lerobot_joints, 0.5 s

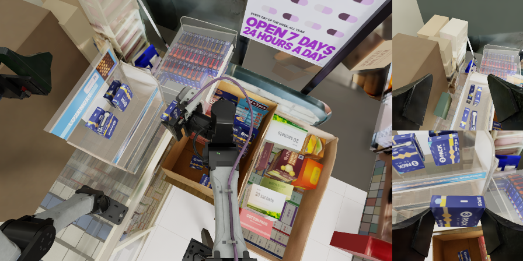R joints 25 97 79 -2 -56 -13, 356 88 595, 12 97 -19, 99 -14 -7, 68. L joints 17 71 125 -59 -3 0, 256 315 875, 94 33 -8, 34 -94 0, 87. Camera 159 -87 1228, 27 13 -95, 43 -90 0
{"right_j1.pos": 25.4, "right_j2.pos": 97.0, "right_j3.pos": 78.8, "right_j4.pos": -1.6, "right_j5.pos": -56.1, "right_j6.pos": -12.5, "right_grip.pos": 78, "left_j1.pos": 16.5, "left_j2.pos": 71.2, "left_j3.pos": 125.2, "left_j4.pos": -58.7, "left_j5.pos": -3.3, "left_j6.pos": -0.4, "left_grip.pos": 100}

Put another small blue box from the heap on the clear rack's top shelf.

{"right_j1.pos": 34.1, "right_j2.pos": 105.2, "right_j3.pos": 92.2, "right_j4.pos": 12.0, "right_j5.pos": -56.8, "right_j6.pos": -8.1, "right_grip.pos": 73, "left_j1.pos": 16.5, "left_j2.pos": 71.2, "left_j3.pos": 125.2, "left_j4.pos": -58.7, "left_j5.pos": -3.3, "left_j6.pos": -0.4, "left_grip.pos": 100}
